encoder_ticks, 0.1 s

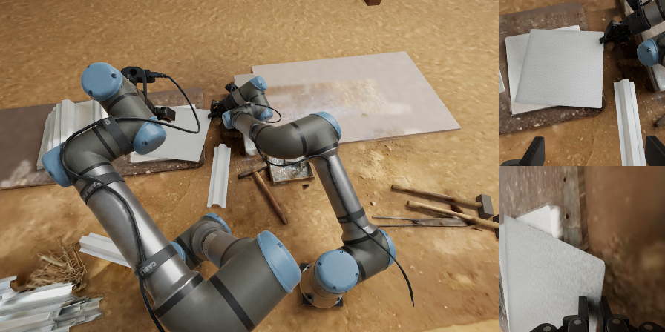R joints -61 -154 -56 -35 136 34, 754 230 39, -7 77 -64, 5 -64 -77, 12. L joints -46 -54 -110 -85 71 41, 377 308 430, 49 -1 -87, -1 -100 0, 88. Camera -198 -10 1074, 54 3 -84, 5 -100 0
1353,296,1410,1648,3595,2436,12,1528,1434,793,1085,2859,2514,88

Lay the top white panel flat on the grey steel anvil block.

1352,295,1411,1647,3596,2435,34,1528,1434,793,1085,2859,2514,88
